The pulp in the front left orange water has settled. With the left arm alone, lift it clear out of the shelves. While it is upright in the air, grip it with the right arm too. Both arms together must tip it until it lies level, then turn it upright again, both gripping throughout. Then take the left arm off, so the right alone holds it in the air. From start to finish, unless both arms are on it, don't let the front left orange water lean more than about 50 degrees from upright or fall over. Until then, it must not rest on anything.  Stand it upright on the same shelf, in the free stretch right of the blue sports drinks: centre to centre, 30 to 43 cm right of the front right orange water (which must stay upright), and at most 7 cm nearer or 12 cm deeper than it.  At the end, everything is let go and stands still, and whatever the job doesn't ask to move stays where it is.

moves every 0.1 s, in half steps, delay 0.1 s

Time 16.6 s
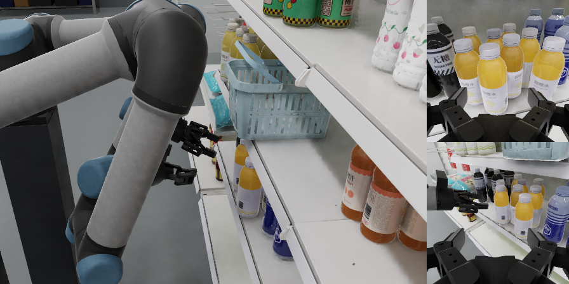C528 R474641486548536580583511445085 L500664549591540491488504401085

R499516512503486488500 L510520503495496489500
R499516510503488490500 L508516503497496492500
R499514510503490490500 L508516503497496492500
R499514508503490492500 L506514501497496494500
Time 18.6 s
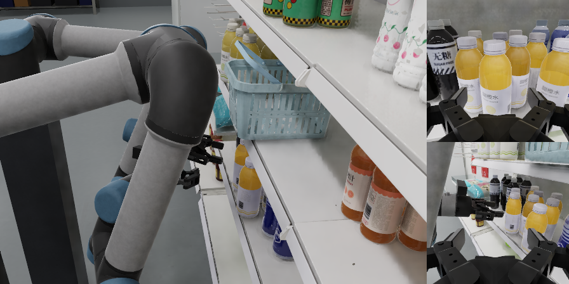C528 R474646491539526588592500460085 L504670550596526494494500400085

R498504500 L498504500
R498504500 L498504500
L498504500
R498504500 L498504500
R498504500 L498504500
R498504500 L498504500
R498502500 L498504500
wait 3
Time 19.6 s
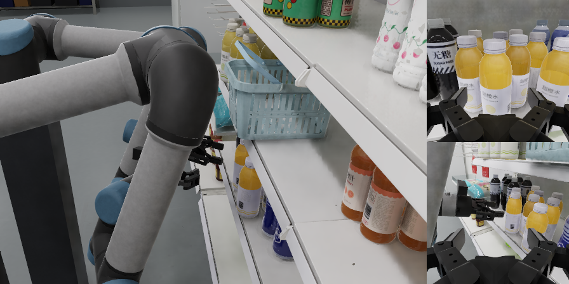C528 R474646491539526588592500460085 L504671550596526494494500400085

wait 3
L510512501500496498500
L538542502500490498500
L572578503500484500500
L600608502500478500500
L610618501500474500500
L597604499500478500500
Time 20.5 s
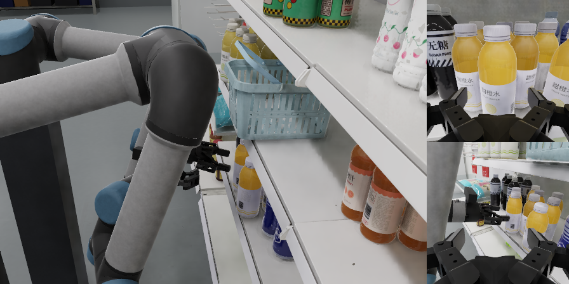C528 R474646491539526588592500460085 L515682550596526502503500400085

L568572499500484500500
L542544498500490500500
L522522498
L510510499
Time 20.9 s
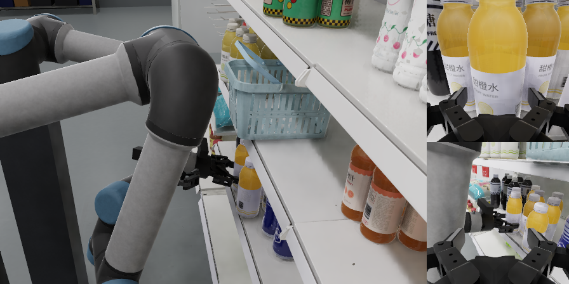C528 R474646491539526588592500460085 L521689550596526507508500400085

L506504501
L502502500
hold
hold
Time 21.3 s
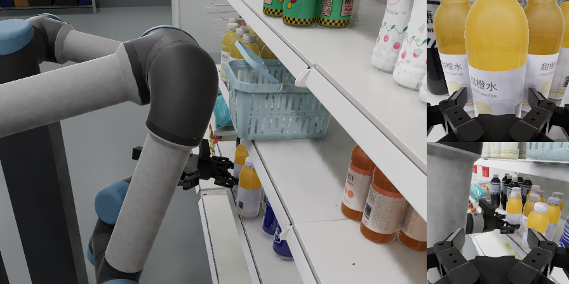C528 R474646491539526588592500460085 L521689550596526508508500400085

hold
L500500500500500498460
L500500500500500498460
L500500500500500498460
hold
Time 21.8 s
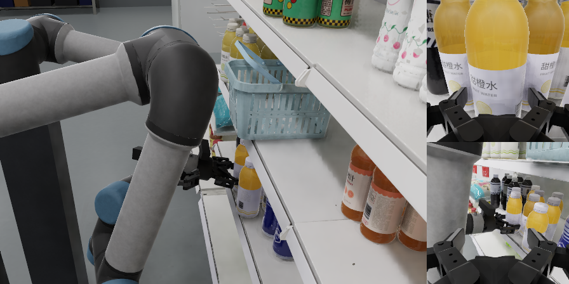C528 R474646491539526588592500460085 L521690550596526508508500400077

L500498500500500500460
L500498500500500500460
L500498500500500500460
L500498500500500500460
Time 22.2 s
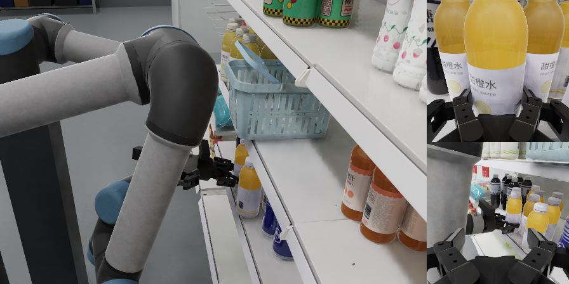C528 R474646491539526588592500460085 L521690550596526508508500400062

L500498500500500500460
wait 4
L496492500
L490486499
L482482498
L478478496
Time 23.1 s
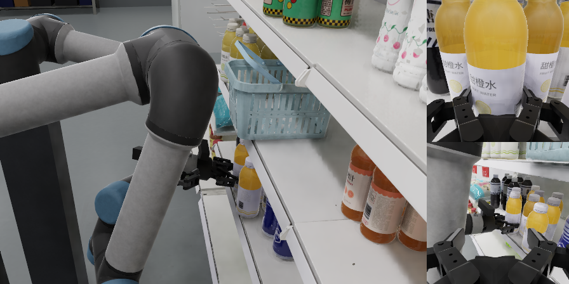C528 R474646491539526588592500460085 L520689550596526508508500400062

L474476495
L474474495
L478478496
L484482496
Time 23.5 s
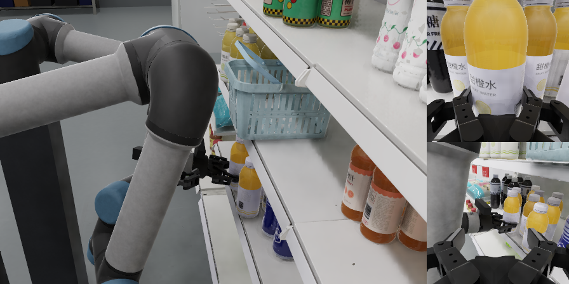C528 R474646491539526588592500460085 L517687549596526508508500400062

L490486497
L492488497
L494490499
L496490500
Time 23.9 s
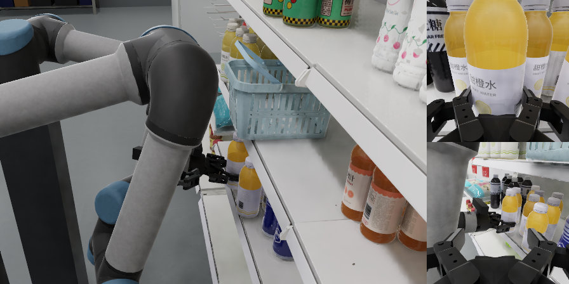C528 R474646491539526588592500460085 L515686549596526508508500400062

L496490500
L496490500
L496490498
L498490498
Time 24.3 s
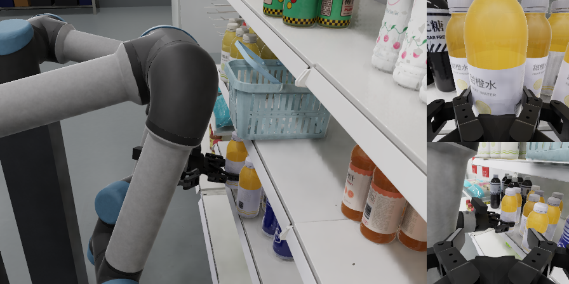C528 R474646491539526588592500460085 L514685549596526508508500400062

L500492498
L502492498
L502494500
L502494500
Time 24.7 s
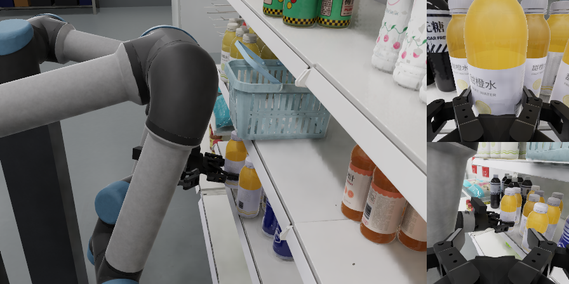C528 R474646491539526588592500460085 L514685549596526508508500400062

L502494500
L502494500
L502494500
L504496500
L502496500
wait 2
L495500485500506500490
L479498448500520502490
L454496397500542502490
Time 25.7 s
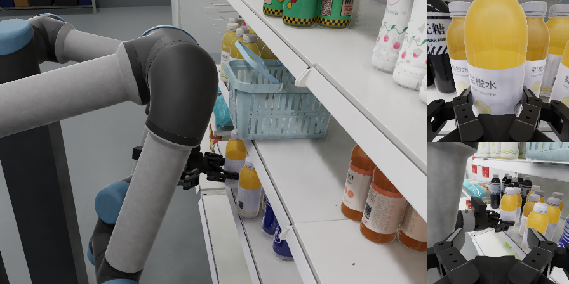C528 R474646491539526588592500460085 L514684548596526507507500400062

L419490341500564502490
L383484300500584502490
L351476278500594502490
L372482325502576500490
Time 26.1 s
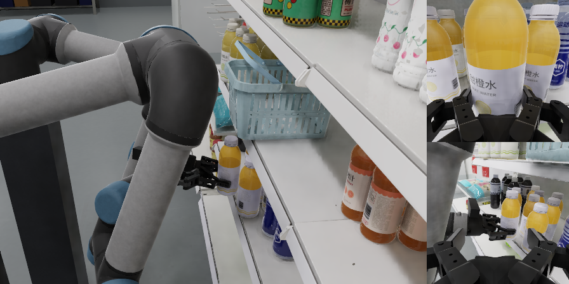C528 R474646491539526588592500460085 L504682529594526480480499402062

L363476336502574500490
L367476360500566498490
L384480388500556500490
L413486421500540500490
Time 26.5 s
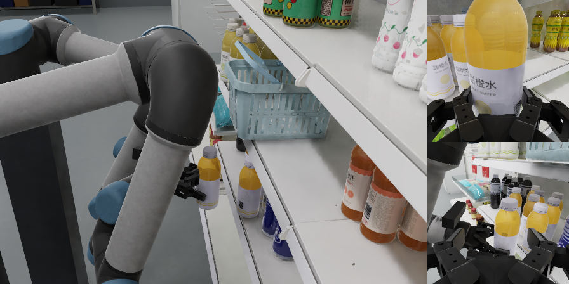C528 R474646491539526588592500460085 L487678508583526451449500414062

L444494452500524500490
L468500475502514500490
L483502488502506500490
L488504495
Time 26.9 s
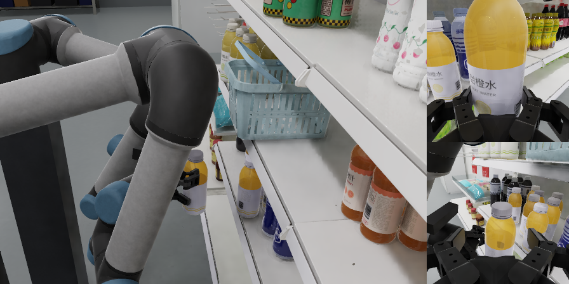C528 R474646491539526588592500460085 L483677503580525445443500418062

L492506499
L494506499
L494506501
L494506499
L496506502
L496506502
L496508502
L496508502
L496508502
L496506502
L496506500
L496506500
L496506500
L498504500
L498504500
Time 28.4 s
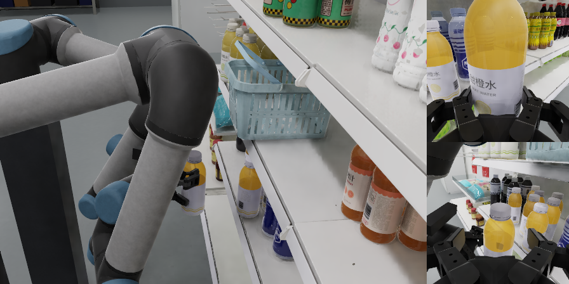C528 R475647492539526588592500460085 L482678503579526445443500418062

L498504500
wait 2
R510524517
R535572558
R552616602
R553624614
R541600594
R524566565
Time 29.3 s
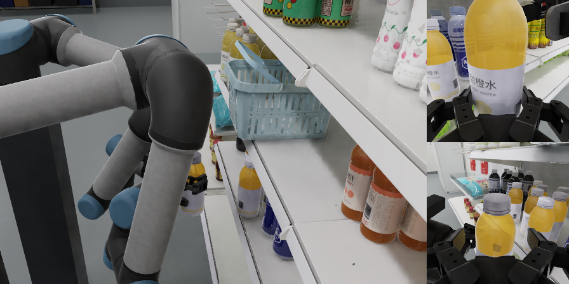C528 R481659503539526589592500460085 L482678503579526445443500418062

R510538537
R502522518
R499514508
R498510504
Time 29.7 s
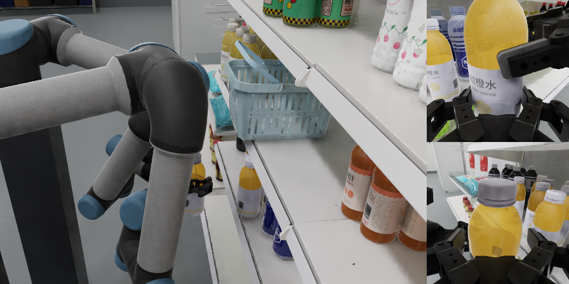C528 R482662507539526589592500460085 L482678503579526445443500418062

R498508502
R498504500
hold
hold
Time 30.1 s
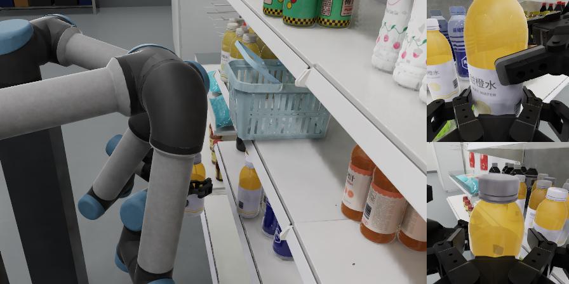C528 R482663507539526588592500460085 L482678503579526445443500418062

hold
hold
R500498498500498500460
R500498498500498500460
R500498498500498500460
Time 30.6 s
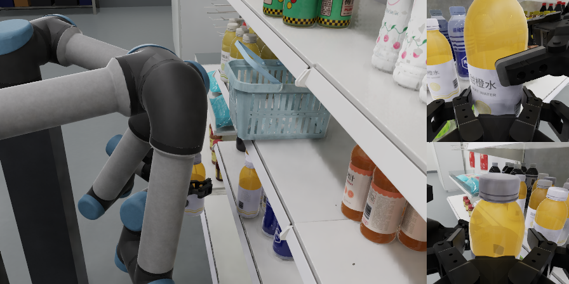C528 R481663507538526589592500460085 L482678503579526445443500418062

hold
R502498498500500500460
R500500500500500500460
R500500500500500500460 L500500500
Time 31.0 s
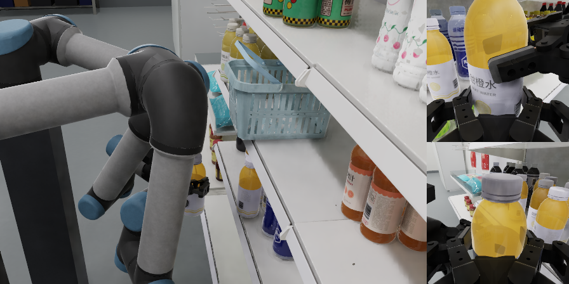C528 R481664507538526589592500461064 L482678503579526445443500418062

R500500500500500500460
hold
R502506500497500510490 L496506500497500510490
R504514502494500522490 L492512499494500522490
R506524503490500537490 L486522497490500537490
R508532503487500549490 L482526496485500549490
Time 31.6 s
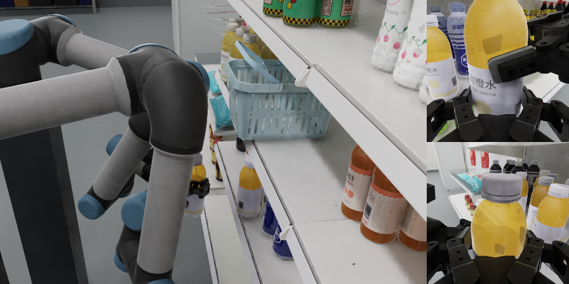C528 R482665507535531588592507461064 L481680503577531444443494418062

R508536503484500559490 L478530494482500559490
R506540501482500563490 L475530493482500563490
R502540500482500565490 L471528491481500567490
R500542500481500567490 L469526491481500567490
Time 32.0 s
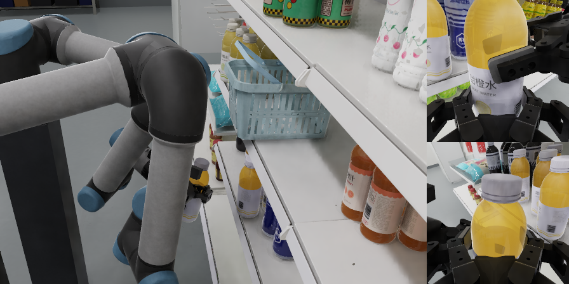C528 R482671507525545585587527460064 L478684502567545441447474419062

R496540500481500567490 L467524491479500566490
R492540497481500567490 L465522491479500566490
R488540497481500569490 L461518488479498568490
R486538497481500569490 L461516488479498568490
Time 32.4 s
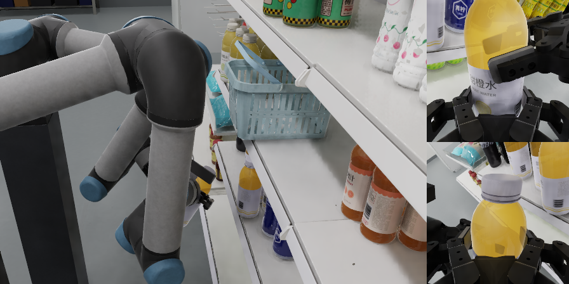C528 R482676507513556582579545457064 L474687501554556438455456422062

R482536496481500569490 L459512488479498568490
R480536494481500567490 L459510488479500568490
R478532494481500567490 L457506488479500566490
R477530494481500567490 L457502488481500567490
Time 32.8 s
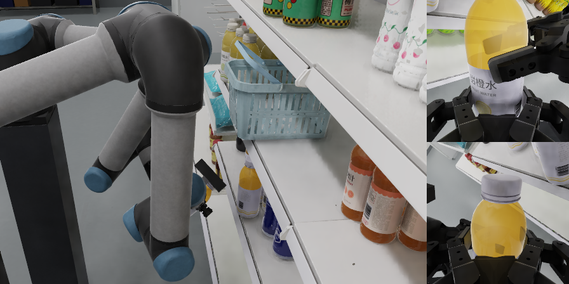C528 R479681506495564577563561453064 L469690499537564433471439426062

R473528493481500567490 L457498488481500567490
R471526493481500567490 L457494488481498569490
R469522493481500567490 L457490488481498569490
R467520493481500567490 L457488488479498568490
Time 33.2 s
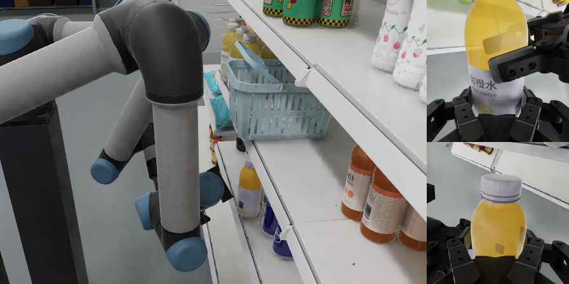C528 R476685505477566571544573447064 L464690498518567428490428431062

R469516493482500563490 L461486490482498565490
R469514493482500559490 L463484490482498561490
R474508495487500549490 L471484493485500549490
R480504496490500539490 L478486494488500539490
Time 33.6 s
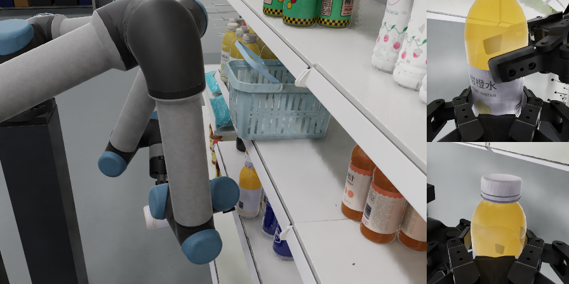C528 R471688504458562566522578441064 L458689496499563422512423437062

R492498499494500520490 L490490497494500520490
R502494502500500504490 L500494500498500504490
R514490505506500484490 L512498503504500484490
R523486508509500471490 L522502506507500471490
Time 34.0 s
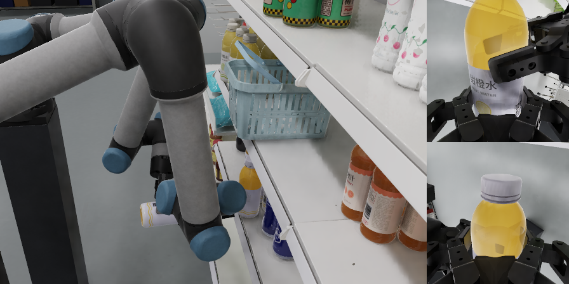C528 R470689504455561565518578440064 L457688496496562421516423438062

R529480509512500455490 L529504509510500455490
R533476509515500445490 L535506509513500445490
R535472509516500439490 L539506510516500439490
R535470511518500435490 L543504510518500435490
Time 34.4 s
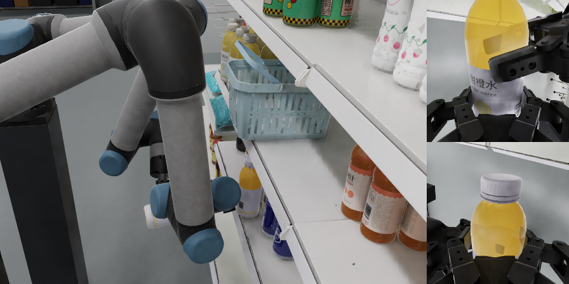C528 R474687505467565569532576444064 L461689497508565425501424435062

R533466511519500433490 L543502512519500433490
R531464511519500431490 L543500512519500433490
R529462509519500431490 L543496512519500433490
R525460508519500431490 L543492512519500433490
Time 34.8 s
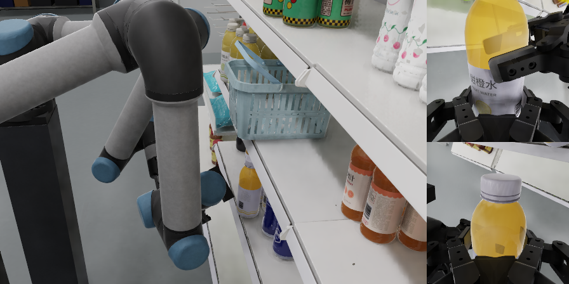C528 R478682506487566574555567450064 L467689499529566430479434428062

R523458508519500431490 L541488512519500431490
R519458508519500431490 L541486512519500431490
R516456506519500433490 L539484512519500433490
R514458505518500435490 L537482510518500435490
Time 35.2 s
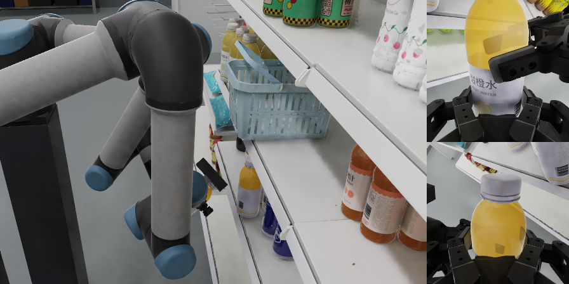C528 R481678507503561579570555455064 L472688500545561435464446424062

R508466503515500449490 L527484509515500449490
R506464503515500447490 L527482507515500447490
R504462502515500445490 L527478509515500445490
R502458502518500439490 L529474509516500441490
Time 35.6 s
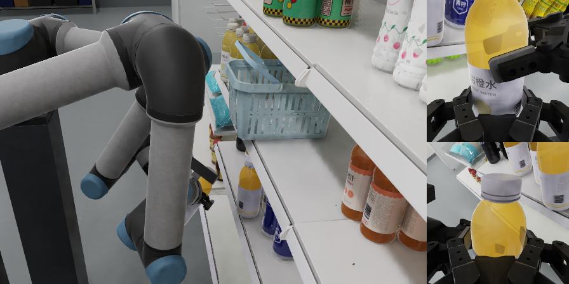C528 R482673507518552583583538458064 L476685502560552439452463421062

R500456502518500435490 L529470509518500437490
R496454500519500433490 L527466509518500435490
R494454499519500433490 L525464508519500433490
R492458499518500437490 L522466506518500437490
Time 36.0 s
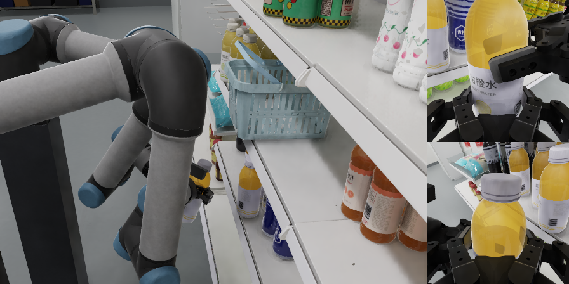C528 R482668507529541587589520460064 L480682502571541442445481419062

R490462499516500443490 L518468506516500443490
R492472499512500459490 L512476503512500459490
R494482499507500473490 L508484503507500473490
R496490500504500484490 L504490500504500484490
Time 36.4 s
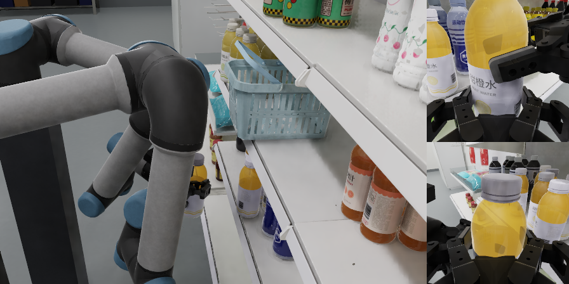C528 R482664507537528589592503461064 L482679503578528445443498418062

R498496500503500492490 L500496500503500492490
hold
hold
hold
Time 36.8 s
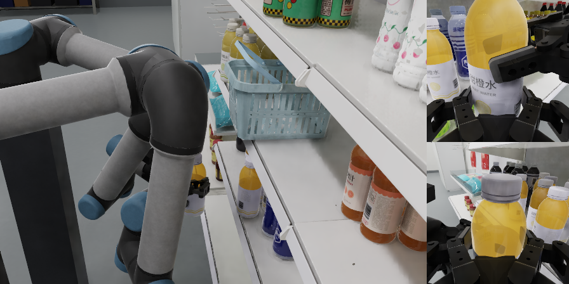C528 R481663507537526589592501461064 L482678503579526445443500418062

hold
hold
hold
hold
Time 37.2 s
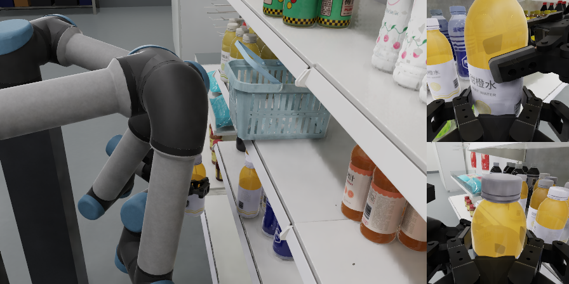C528 R481664507537526589592500461064 L482678503579526445443501418062

hold
L500498500498500500523
L500498500498500500523
L500498500498500500523
L500498500500500500523
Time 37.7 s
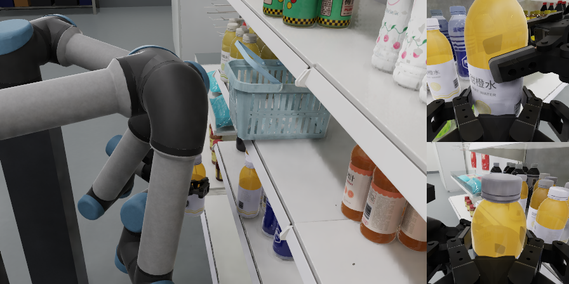C528 R481664507537526589592500461064 L482678503579526445443501418062

L500498500500500500523
L500500500500500500510
hold
hold
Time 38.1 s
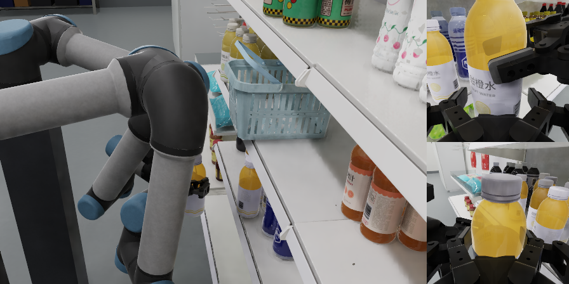C528 R481664507538526589592501461064 L482678503579525445443501418085

hold
L480498516
L444486541
L427478553
L433480548
L452486536
L472492521
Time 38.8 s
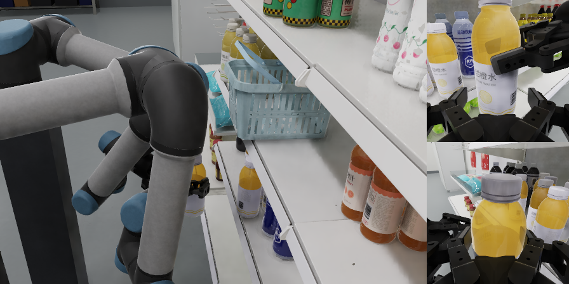C528 R481664507538526589592501461064 L474675508579525445443501418085

L485498513
L493500507
L495502506
L498502504
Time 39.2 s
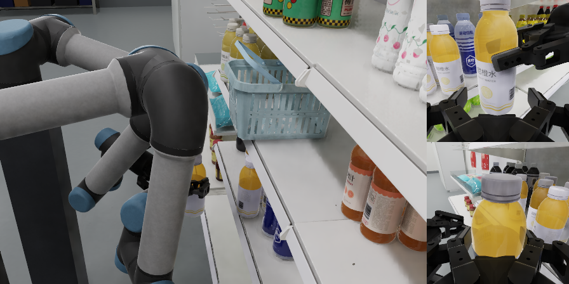C528 R481664507538526589592501461064 L472675510579526445443501418085

L498502504
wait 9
R517502488500504500490
R563508454500512500490
R627516398500526500490
R691526330500542500490
R668526348500536500490
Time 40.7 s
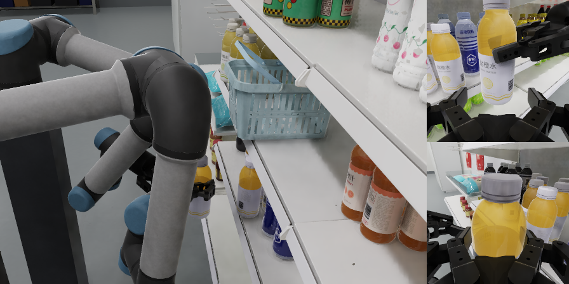C528 R491664500543526586589500455064 L472675510579526445443501418085

R697534294500546500490
R644528339500534502490
R667534287500544502490
R623528333500534502490
